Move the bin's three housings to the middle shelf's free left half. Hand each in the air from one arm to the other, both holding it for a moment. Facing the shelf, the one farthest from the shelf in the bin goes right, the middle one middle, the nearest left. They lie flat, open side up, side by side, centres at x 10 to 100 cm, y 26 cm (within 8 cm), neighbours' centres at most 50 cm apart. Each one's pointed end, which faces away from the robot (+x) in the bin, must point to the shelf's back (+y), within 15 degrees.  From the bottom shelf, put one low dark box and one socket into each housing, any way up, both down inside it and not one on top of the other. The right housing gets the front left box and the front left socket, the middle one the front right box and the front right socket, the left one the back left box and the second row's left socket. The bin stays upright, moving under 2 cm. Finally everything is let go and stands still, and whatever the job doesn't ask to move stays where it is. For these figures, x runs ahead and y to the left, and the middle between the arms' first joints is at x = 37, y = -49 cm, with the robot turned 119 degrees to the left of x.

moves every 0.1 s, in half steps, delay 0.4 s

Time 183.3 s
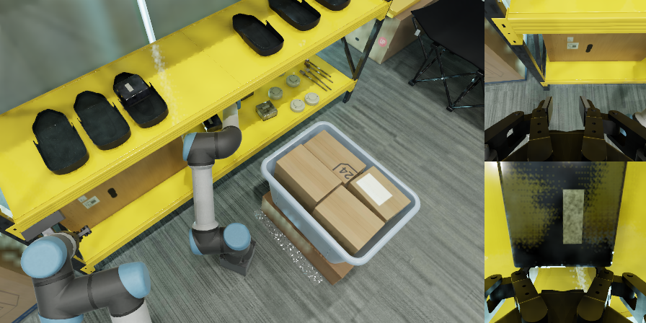C559 R445874554496600507413500451063 L375725321468587538577500563035

R548486425
R550486424496500496500
R551488420496500496500
R553488419494500497500
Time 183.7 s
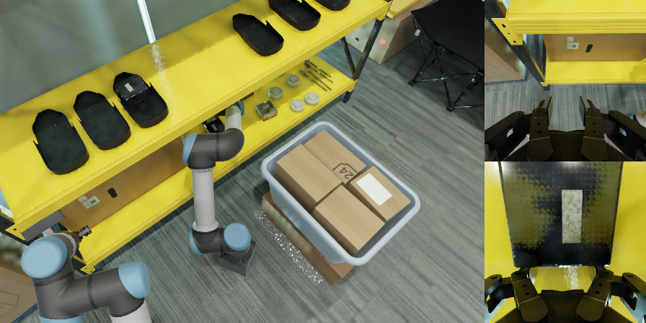C559 R452874541497600503414499449063 L375725321468587538577500563035

R553488419494500497500
R553488419
R550488418496502496500
R545488428497500497500
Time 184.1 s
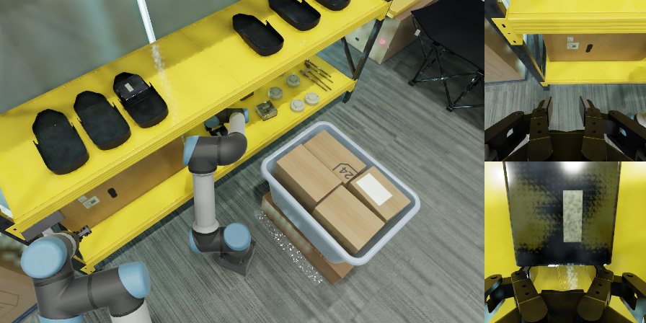C559 R461873527500600500414500449063 L375725321468587538577500563035

R539488439497498497500
R527490453499490499500
R519492458499484499500
R513492464501478499500
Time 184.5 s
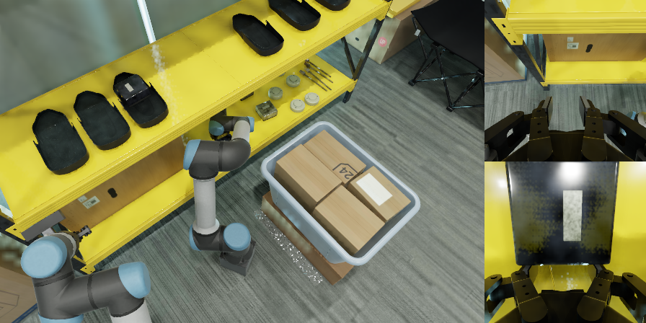C559 R469873512502600496414499449063 L375725321468587538577500563035

R513492464501476499500
R514492465503474500500
R515492467500474500500
R517492465501474501500
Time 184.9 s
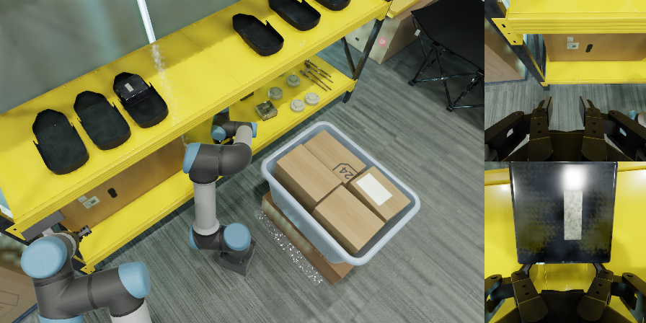C559 R473872504503600495419499442063 L375725321468587538577500563035

R517492465500474500500
R517492465503474500500
R515492469501474499500
R511492482503484500500
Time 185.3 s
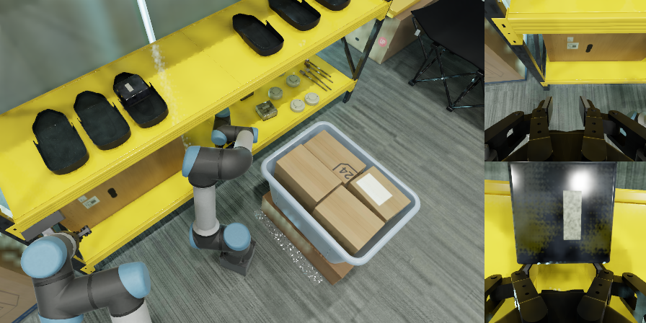C559 R475872499503600495428499431063 L375725321468587538577500563035

R506494492500492500500
R503494500
R503494500
R501494501
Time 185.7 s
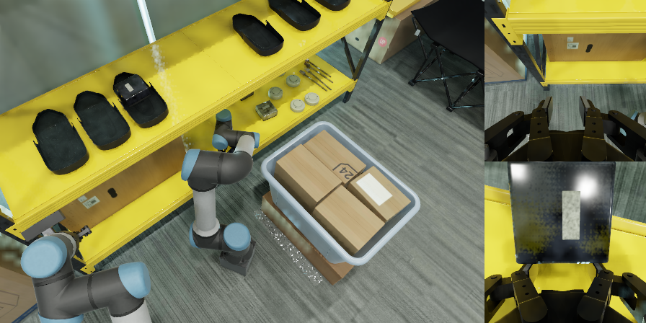C559 R477872493504600496440499420063 L375725321468587538577500563035

R503494500
R501496501
hold
hold
